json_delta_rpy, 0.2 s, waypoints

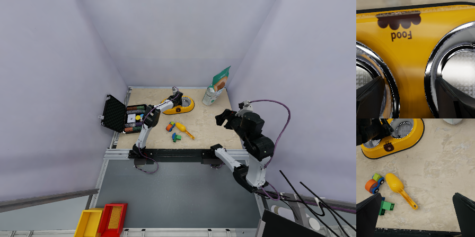R 134 -270 400, 89 15 -42, 1 -95 -31, 85. L 517 7 43, 75 -3 -66, 4 -99 9, 58. Camera -175 -3 959, 48 0 -88, 0 -100 0

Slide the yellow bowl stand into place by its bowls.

{"right": {"position": {"x": 0.0, "y": 0.0, "z": 0.2}}, "left": {"position": {"x": -38.5, "y": -31.2, "z": -10.3}, "rotation": {"roll": 2.8, "pitch": 3.0, "yaw": -18.7}, "grip": 0.62}}
